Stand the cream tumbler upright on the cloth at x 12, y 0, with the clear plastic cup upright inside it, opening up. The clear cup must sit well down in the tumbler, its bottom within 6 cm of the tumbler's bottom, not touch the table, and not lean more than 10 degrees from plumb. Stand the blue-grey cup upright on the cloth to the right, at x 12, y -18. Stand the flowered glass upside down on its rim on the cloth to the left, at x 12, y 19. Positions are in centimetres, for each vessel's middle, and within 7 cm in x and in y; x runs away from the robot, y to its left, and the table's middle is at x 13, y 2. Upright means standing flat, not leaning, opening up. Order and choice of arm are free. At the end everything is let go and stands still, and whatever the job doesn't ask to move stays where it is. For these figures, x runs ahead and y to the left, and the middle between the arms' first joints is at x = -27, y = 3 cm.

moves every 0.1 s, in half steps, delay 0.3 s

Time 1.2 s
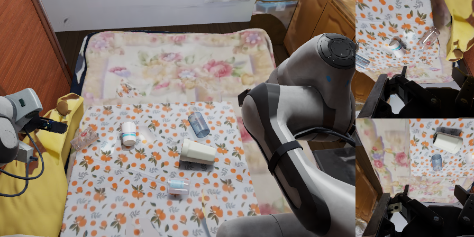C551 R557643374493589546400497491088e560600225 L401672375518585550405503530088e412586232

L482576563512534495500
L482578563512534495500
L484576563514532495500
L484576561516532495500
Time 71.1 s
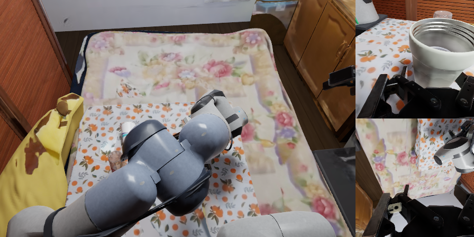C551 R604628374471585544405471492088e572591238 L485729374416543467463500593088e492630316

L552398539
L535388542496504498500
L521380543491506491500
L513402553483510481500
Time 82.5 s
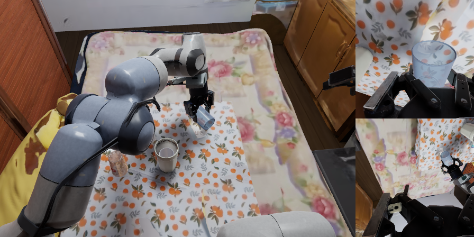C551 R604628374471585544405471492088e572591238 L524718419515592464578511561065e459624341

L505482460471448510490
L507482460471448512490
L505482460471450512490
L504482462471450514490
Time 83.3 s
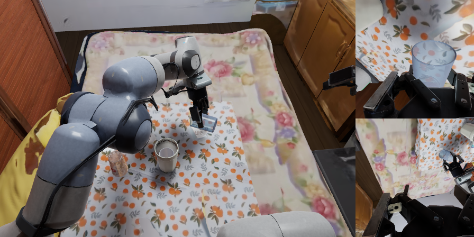C551 R604628374471585544405471492088e572591238 L525718411524585454535537586065e457622341

L506484464469452516490
L506484464469452516490
L506482464467454516490
L506482464467454516490
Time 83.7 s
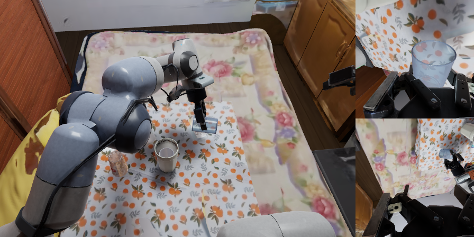C551 R604628374471585544405471492088e572591238 L526718407528582449511550586065e457621341

L508484464467454518490
L508484464467454518490
L508484464465456520490
L508484464465456520490
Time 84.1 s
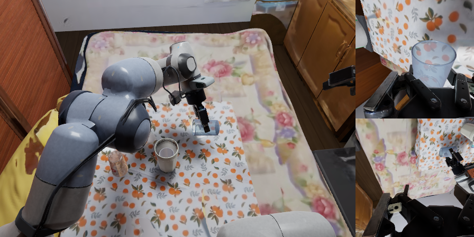C551 R604628374471585544405471492088e572591238 L527718403532577445486561578065e457621341

L508484466465458520490
L510486469465458520490
L510486469465458520490
L510486469465458522490
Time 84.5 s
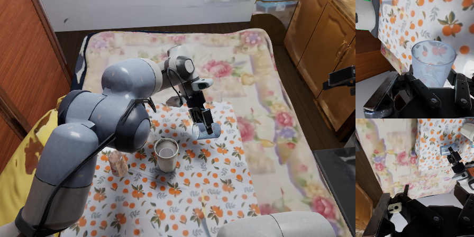C551 R604628374471585544405471492088e572591238 L528718399536572441463569562065e456620341

L510488469465460522490
L510486469463460522490
L512486471463462522490
L512488471462462524490
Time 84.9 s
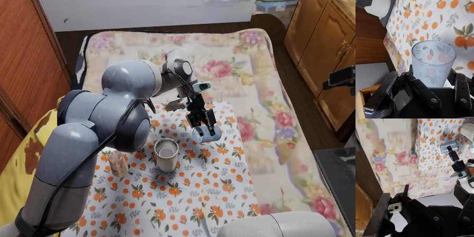C551 R604628374471585544405471492088e572591238 L529718395540566437441571538065e456620341

L512490473462464524490
L514492473462464524490
L514494473462464526490
L514496473460464526490
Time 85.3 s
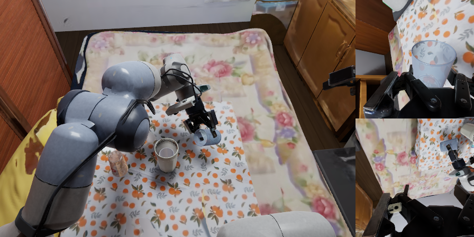C551 R604628374471585544405471492088e572591238 L530718392543562434428568517065e456621341

L516498475460466526490
L516500475460466526490
L516502477460468526490
L517504479460468526490
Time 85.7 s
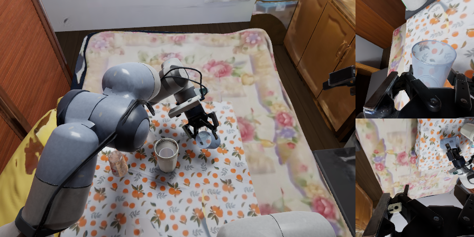C551 R604628374471585544405471492088e572591238 L530718388546556431418557492065e456621341

L517506479458470525490
L517508481458470527490
L517510481458472527490
L517512481458472527490
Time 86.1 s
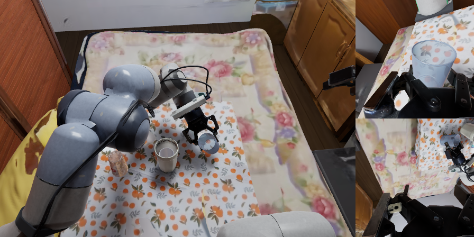C551 R604628374471585544405471492088e572591238 L531718384549550428414540470065e456621341

L517516481458472527490
L517522479458474525490
L515528485469480518490
L515530491479486511490
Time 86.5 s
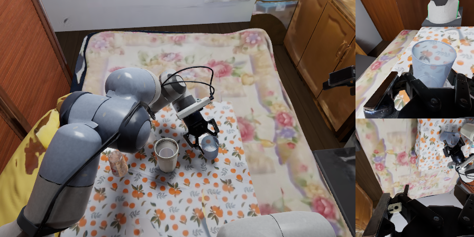C551 R604628374471585544405471492088e572591238 L532720381551544426414519452065e456624342

L512526497486490505490
L514522501490492501490
L514516505494494500490
L515514509496494498490
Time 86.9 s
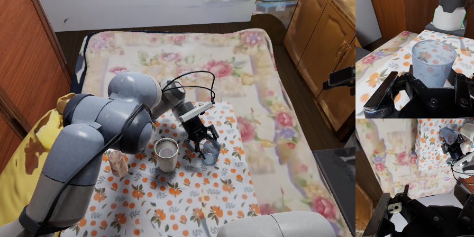C551 R604628374471585544405471492088e572591238 L533725378553539424417502444065e457627343

L515514511496494498490
L517518513
L517518513
L517514515
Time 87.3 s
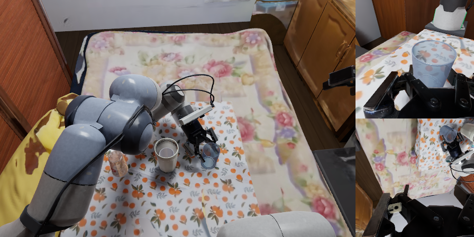C551 R604628374471585544405471492088e572591238 L532728377553538424418499443065e457628344

L517514515
L517514515
L517514515
L513514513
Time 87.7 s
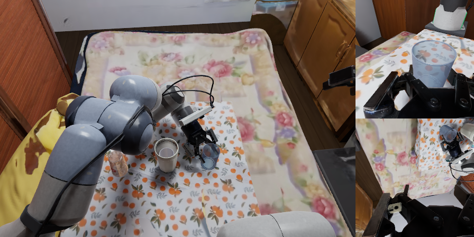C551 R604628374471585544405471492088e572591238 L532728376553537424418499443065e457629344

L509514511
L506514506
L504514504
L502514504
